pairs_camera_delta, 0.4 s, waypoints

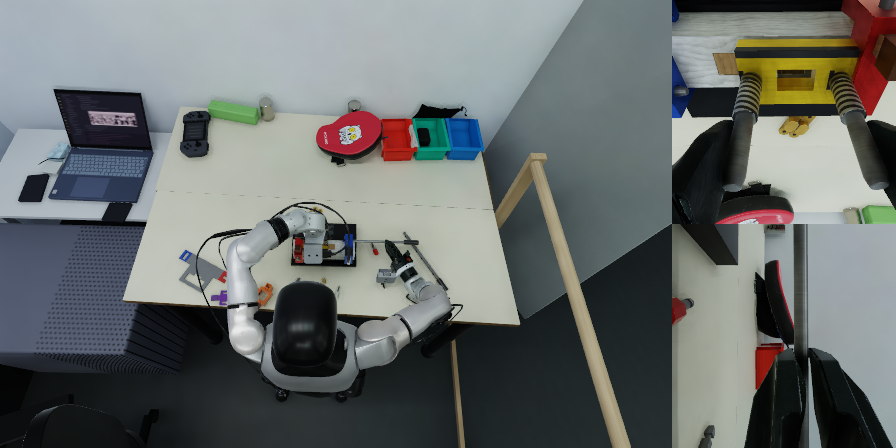R 158 61 1160, -49 -77 40, 2 -47 -88, 8. L -61 36 1105, -2 23 97, -100 -2 -2, 70. Camera 1126, 2 -48 -88

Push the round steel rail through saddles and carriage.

R: position x=-12 y=+1 z=+0 rotation rx=-0.1 ry=-0.1 rz=+0.0 grip=-8 | L: position x=+0 y=+0 z=+0 rotation rx=+0.0 ry=+0.0 rz=+0.1 grip=-41
